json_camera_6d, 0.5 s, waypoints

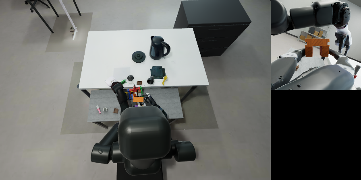R 42 79 1011, -99 -1 -11, 1 -100 1, 38, tips -2 96 168, -4 155 182, -10 98 117, -31 99 119, -48 100 120. L -184 -65 1123, 11 32 94, -58 -75 32, 38, tips -7 109 158, -6 171 168, 8 110 110, 33 113 109, 41 114 111. Camera 1092, -2 -40 -92
{"right": {"position": [0.042, 0.079, 1.011], "rotation": [0.113, -0.007, -0.994, 0.014, -1.000, 0.009], "gripper": 0.038, "thumb": [-0.002, 0.096, 0.168], "index": [-0.004, 0.155, 0.182], "middle": [-0.010, 0.098, 0.117], "ring": [-0.031, 0.099, 0.119], "little": [-0.048, 0.100, 0.120]}, "left": {"position": [-0.184, -0.065, 1.123], "rotation": [-0.809, 0.579, -0.102, -0.577, -0.750, 0.324], "gripper": 0.038, "thumb": [-0.007, 0.109, 0.158], "index": [-0.006, 0.171, 0.168], "middle": [0.008, 0.110, 0.110], "ring": [0.033, 0.113, 0.109], "little": [0.041, 0.114, 0.111]}}

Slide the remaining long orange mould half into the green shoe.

{"right": {"position": [0.042, 0.079, 1.012], "rotation": [0.118, -0.005, -0.993, 0.009, -1.000, 0.006], "gripper": 0.000, "thumb": [-0.002, 0.095, 0.168], "index": [-0.004, 0.155, 0.182], "middle": [-0.010, 0.098, 0.117], "ring": [-0.031, 0.099, 0.119], "little": [-0.048, 0.100, 0.120]}, "left": {"position": [-0.179, -0.055, 1.150], "rotation": [-0.807, 0.582, -0.097, -0.577, -0.745, 0.334], "gripper": 0.037, "thumb": [-0.007, 0.110, 0.158], "index": [-0.006, 0.170, 0.168], "middle": [0.008, 0.110, 0.110], "ring": [0.033, 0.113, 0.109], "little": [0.041, 0.114, 0.111]}}
